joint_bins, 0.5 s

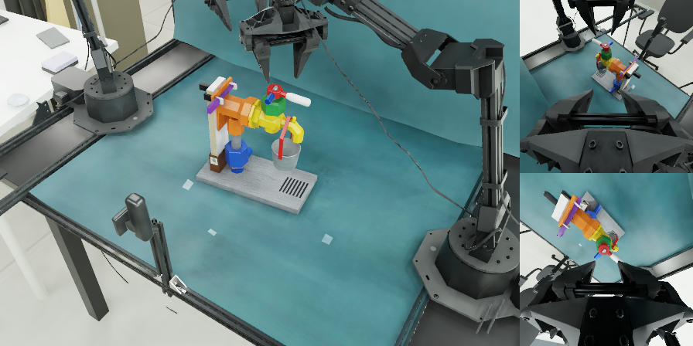R joints -1 18 -38 2 107 39, 5 -35 308, -2 2 -100, 78 -63 -3, 49. L joints 50 -7 11 -54 90 93, 135 137 305, -54 -60 -59, -75 66 2, 61. Camera -682 -439 796, 61 40 -69, 55 -84 0

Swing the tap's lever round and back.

128 86 183 128 114 127 228 131 126 130 127 130 129 255
